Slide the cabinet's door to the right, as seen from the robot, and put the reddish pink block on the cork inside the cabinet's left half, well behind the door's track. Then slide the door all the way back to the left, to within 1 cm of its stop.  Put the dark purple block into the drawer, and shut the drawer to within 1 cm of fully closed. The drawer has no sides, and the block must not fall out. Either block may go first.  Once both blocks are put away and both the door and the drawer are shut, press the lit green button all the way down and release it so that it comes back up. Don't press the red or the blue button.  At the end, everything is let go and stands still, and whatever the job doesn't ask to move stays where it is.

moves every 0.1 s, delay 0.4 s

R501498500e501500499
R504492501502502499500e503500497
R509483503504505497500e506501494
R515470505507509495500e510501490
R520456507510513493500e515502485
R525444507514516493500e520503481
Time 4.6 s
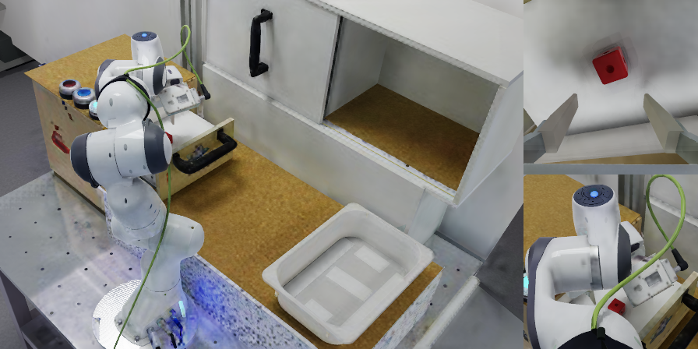C541 R433776625505599514587489548080e432700497

R530434506516519493500e524504477
R535428504519522494500e528505475
R540424502521524495500e532506475
R545422500522526497500e536507477
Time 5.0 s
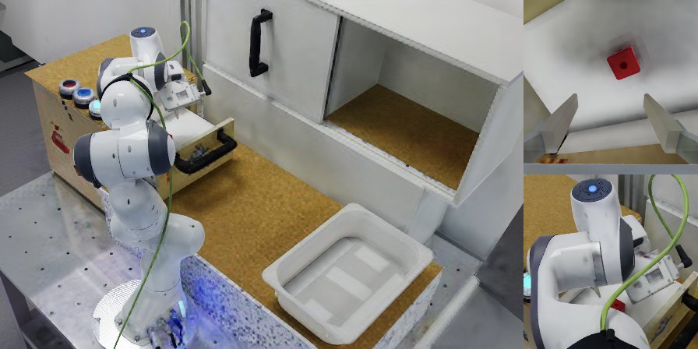C541 R437770627511598519590482540080e434700496

R550423498523528499500e540508479
R554425498524529501500e544509483
R558429499525529503500e546510487
R559434499525528504500e547511491
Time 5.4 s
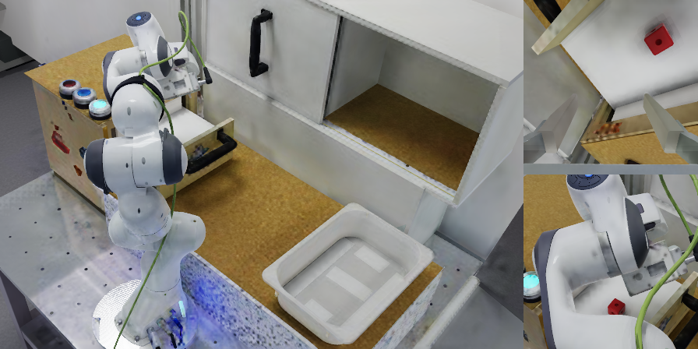C541 R449750631524591533594470514080e442701490

R560441500524527506500e547511494
R560449500523526507500e546512498
R558456501522524508500e544512500
R554464502520522508500e541512502
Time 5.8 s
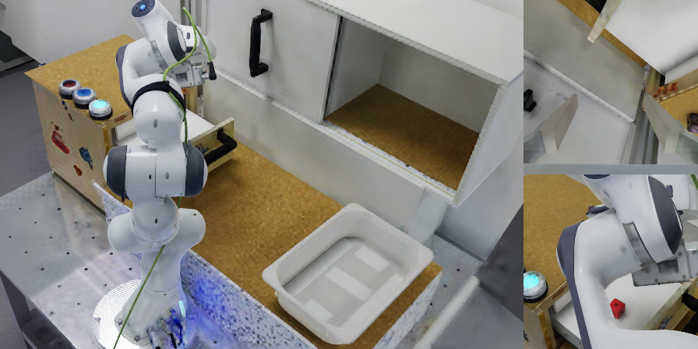C541 R466728632537580546593470478080e453703486

R547471502518519507500e537512504
R539478502515516506500e532511504
R530483501512512505500e527510503
R519488499508508504500e520508502
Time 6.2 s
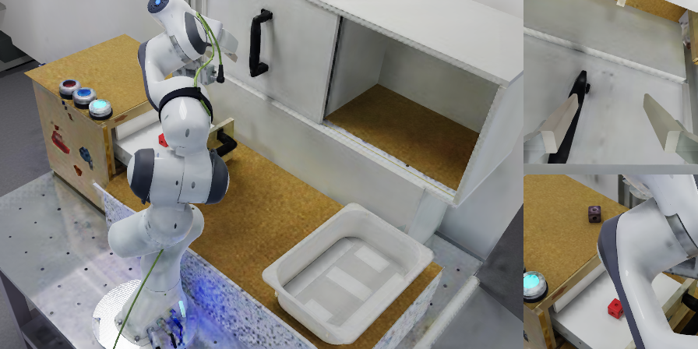C541 R485714633547570553584483448080e465706485

R510490498505505503500e514506500
R504492496503502502500
R502493496
R501494496
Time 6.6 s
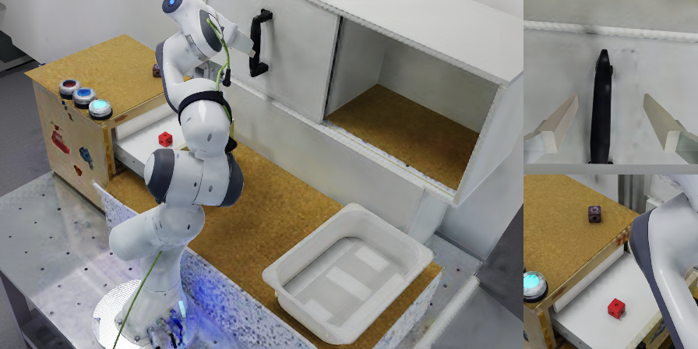C541 R498709635552565555575496434080e472708487

R501494496
R501494496
R501495496
R501497497
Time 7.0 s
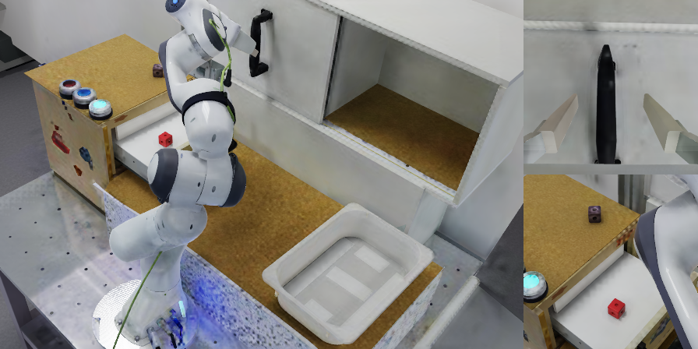C541 R499708635552565555574499432080e474708487

hold
hold
hold
R499501501
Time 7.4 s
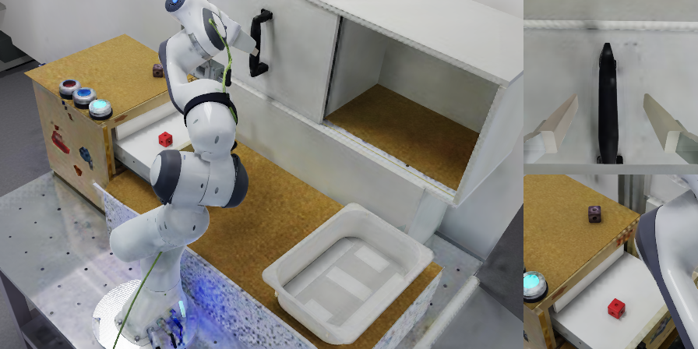C541 R500706634552564556573500432080e475709487

R499501501
hold
hold
hold
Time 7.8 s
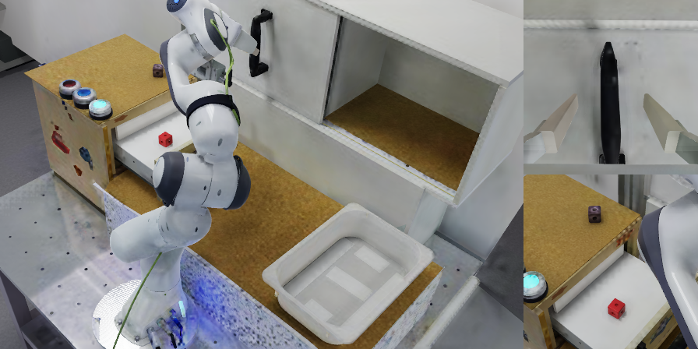C541 R500706634552564556573501432080e476710487

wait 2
R501503502500501499480
R502504503500501499480
R508510509500501499489
R513515515
R520522524
R524526531
R520521528
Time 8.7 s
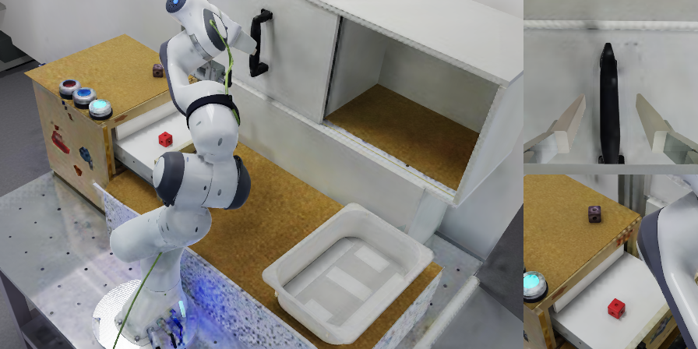C541 R500707634552564556573500432061e477710487

R512512520
R505503512
R501497507
R501495505
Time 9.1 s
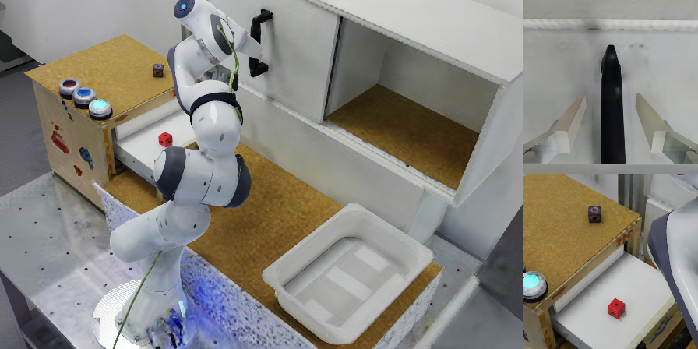C541 R506713639553565555573499431060e477709489

R502496504502500500460
R503497503501500500460
R503498502501500500474
R500498501501499500492
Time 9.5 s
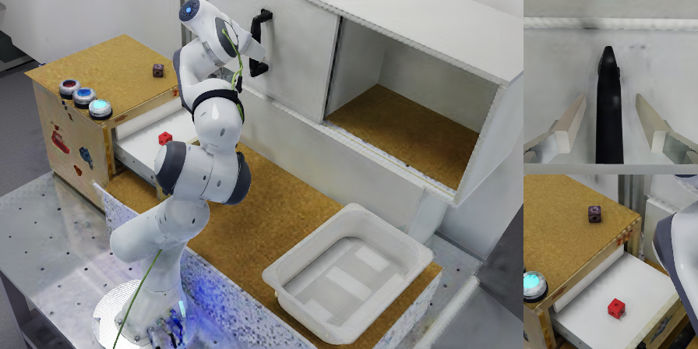C541 R507716642553565555573499432060e477708491

R500498500501499500492
R500498500501499500492
R506498494
R512498489
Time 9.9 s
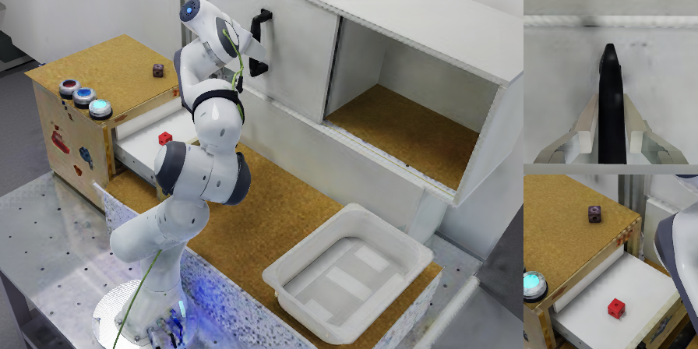C541 R508716642553564555573499431028e477708491

R523498479
R534498469
R544499460
R550499454
R552499453
R551499454
R549499456
R547499458
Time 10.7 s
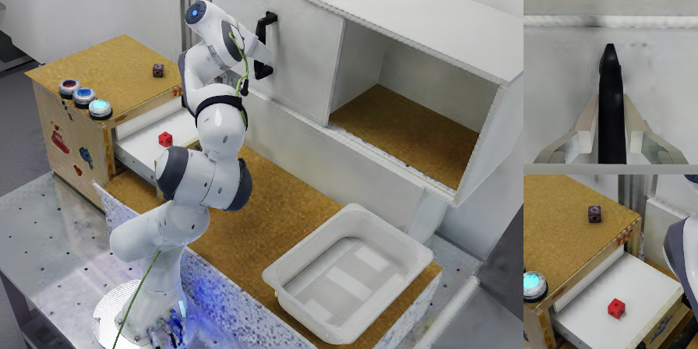C541 R513716637553564555573499431028e478710487

R546499459
R545499460
R545499460
R545499460
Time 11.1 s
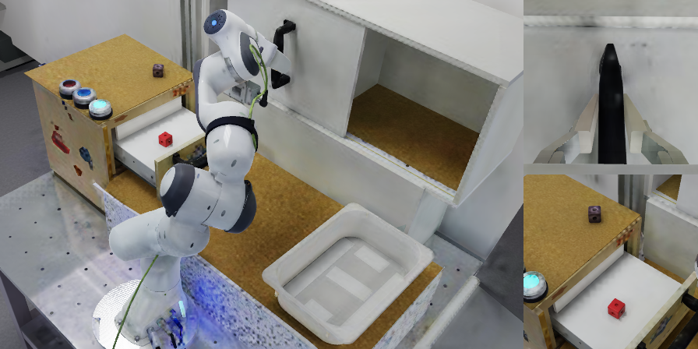C541 R526716625553564555573499431028e481716478

R545499460
R544499461
R544499461
R543499462
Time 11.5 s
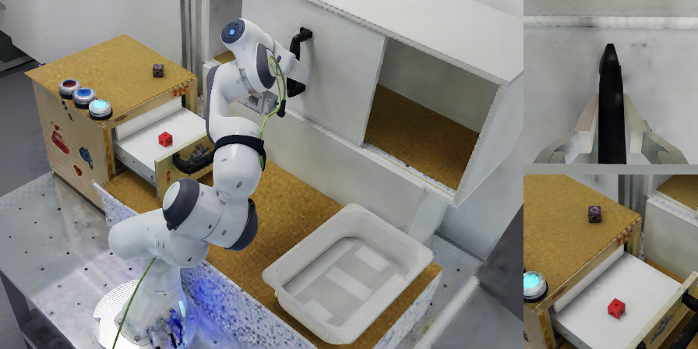C541 R537717614553565555573499431028e482722471

R543499462
R540499464
R531498473
R526498477
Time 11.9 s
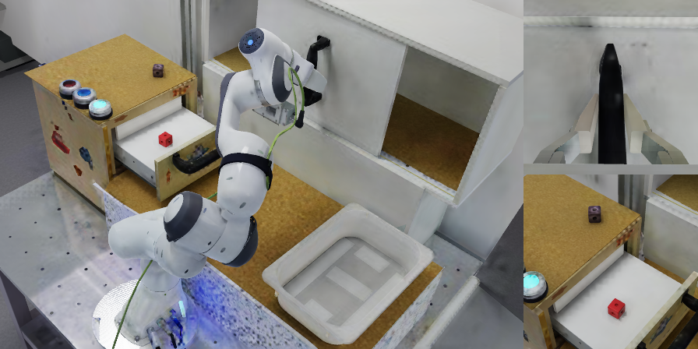C541 R548717604553564555572499431028e483727465

R522498481
R519498483
R518498485
R516498486
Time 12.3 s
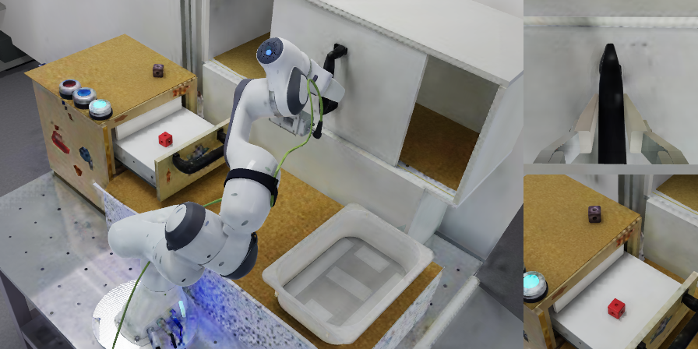C541 R559717594553564555572499431028e483731461

R514498488
R513498489
R512498490
R512498490
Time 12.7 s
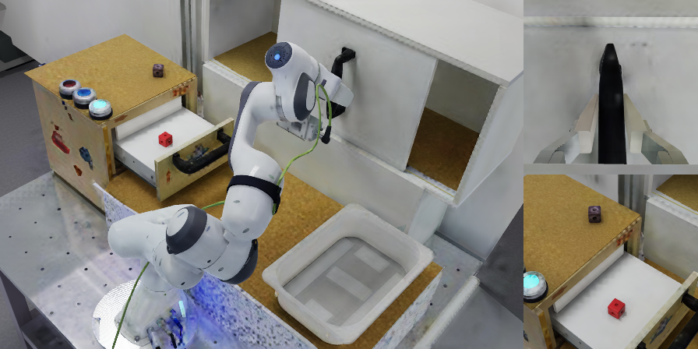C541 R563717590553564555572499431028e483733460

R512498490
R509498492
R507498494
R505498496
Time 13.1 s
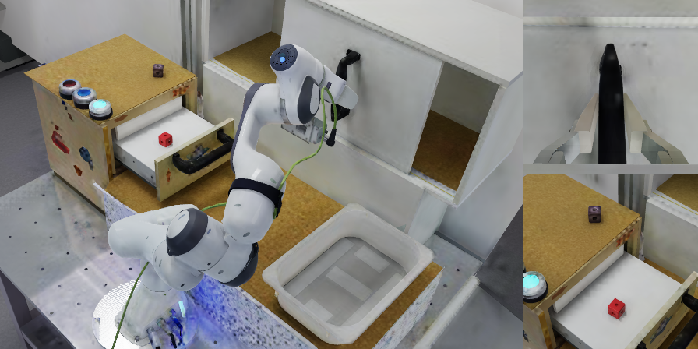C541 R566717587553564555572499431028e483734459

R504498497
R504498497
R504498497
R504498497
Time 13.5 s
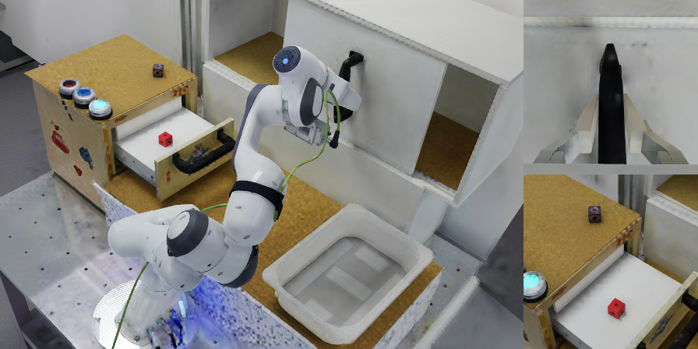C541 R567718586554564555572499431028e484734459

R504498497
R504498497
R504498497
R504498497
R504498497
R504498497
R504498497501499501540
R504498497501499501540
R499498495501498501540
R492499494500498500521
R480500485500497500507
R470501475
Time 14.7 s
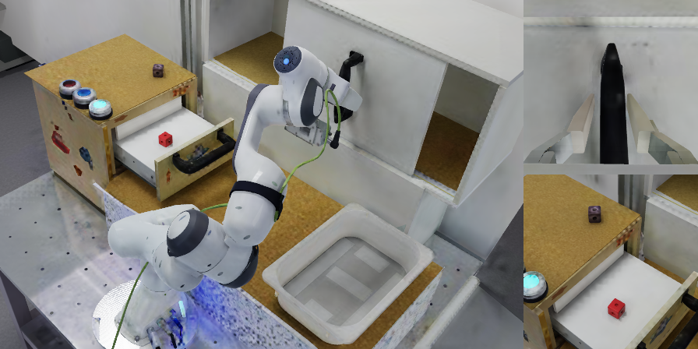C541 R568717585554564555572499430048e484734459

R459505469499495500500
R450510465498494500500
R442517473497490500500
R437523482496486501500
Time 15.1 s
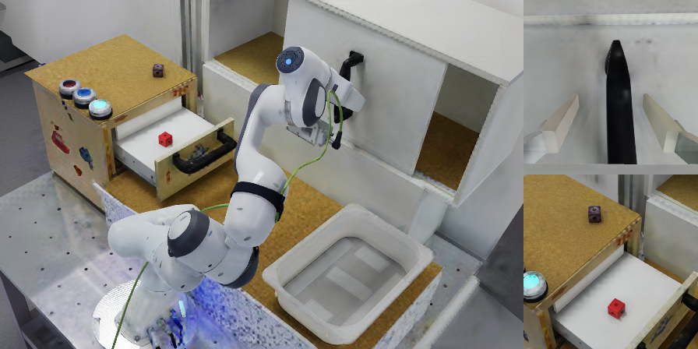C541 R569716584554564555571500430078e483735458

R436527495496482501500
R437529504495480501500
R439530509495479501500
R439529511494478501500
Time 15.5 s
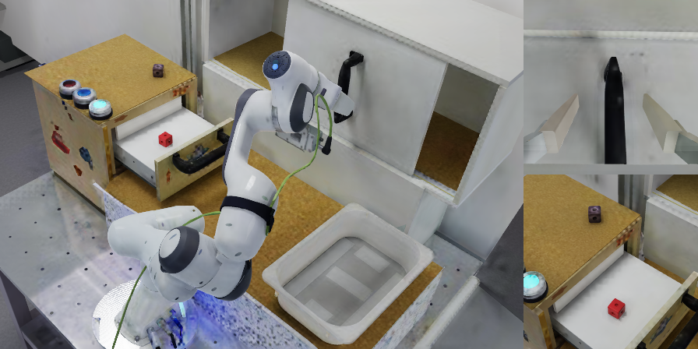C541 R559716577553564556574498432078e480740452

R439528511494478502500
R439527512494478502500
R439526512494478502500
R439526511495478501500e504517496
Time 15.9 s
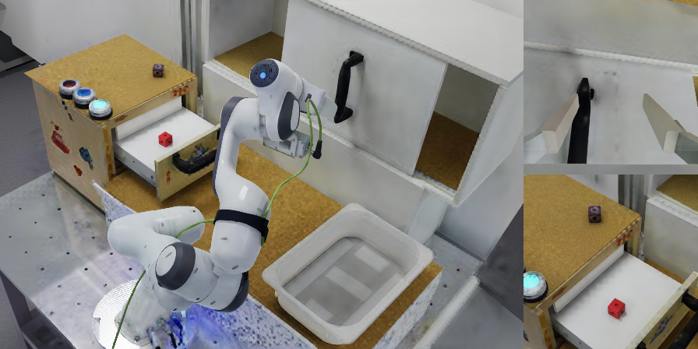C541 R546722579544566561583495445078e479746448

R439526510495478501500e503514496
R440526509494478501500
R440526508494478501500
R440525509495478501500
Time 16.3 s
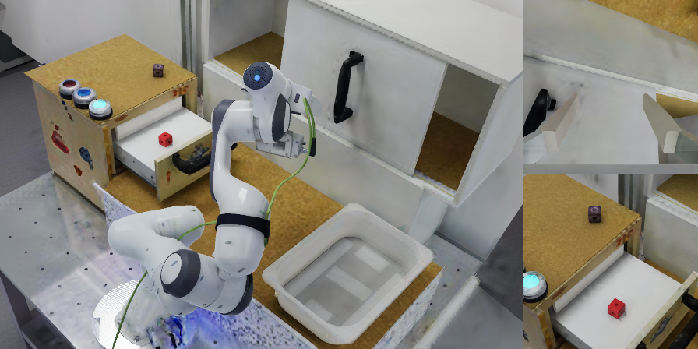C541 R532729584532570564592492461078e482750448

R440525509495478502500e507510501
R440526508495478502500e507508501
R441526507494479502500
R442526507494479501500
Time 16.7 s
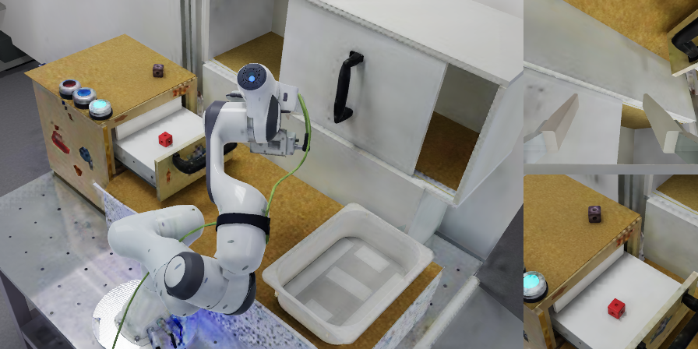C541 R519735589521573565597490480078e484751449

R442525508494479501500
R442525508494479501500
R443526507494479502500
R444526507493479502500e512497511
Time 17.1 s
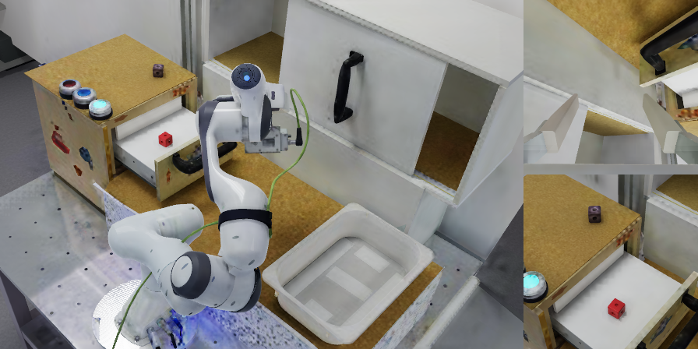C541 R505741594509577564599490499078e487752451

R446527506493479502500e511494513
R447527507492479502500
R448527508492480501500
R448527510492480501500
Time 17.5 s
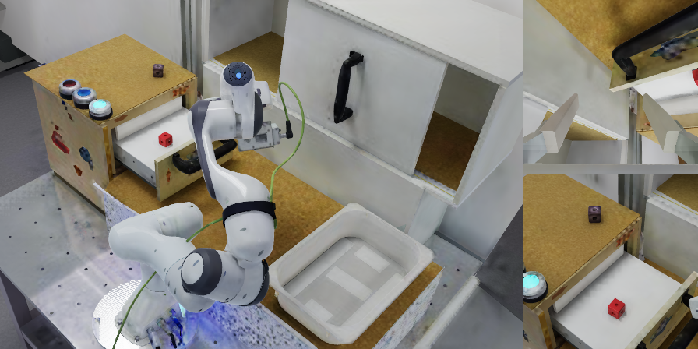C541 R491747599498580561598489518078e492752454

R448527511492480501500
R448526511492480501500
R448526511492480501500
R448525511492481501500
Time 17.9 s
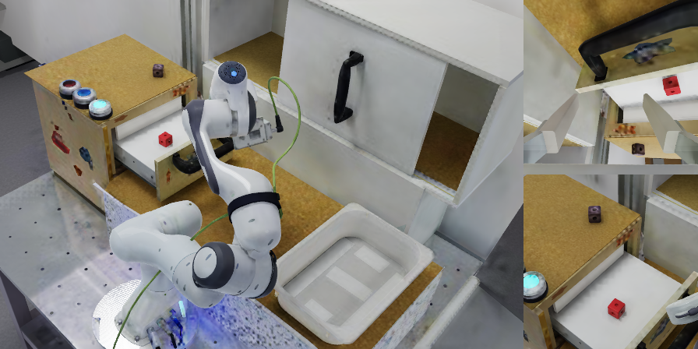C541 R478753603486582555592490537078e497751460

R449525511492481501500
R453523510493482501500
R464518507494486501500
R470515505495489501500
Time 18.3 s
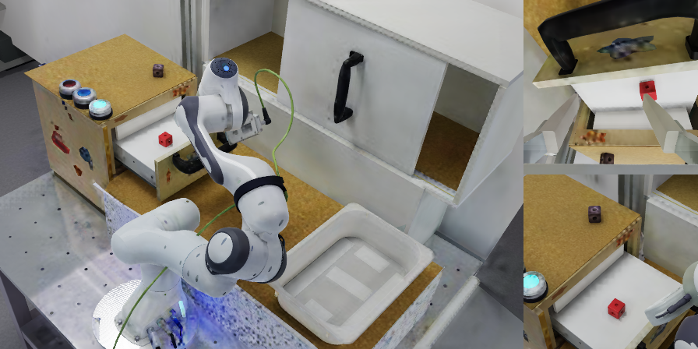C541 R465759607477586546583493555078e504748469

R475511503495490501500
R478510503495491501500
R480508503495492501500
R482507503495493501500
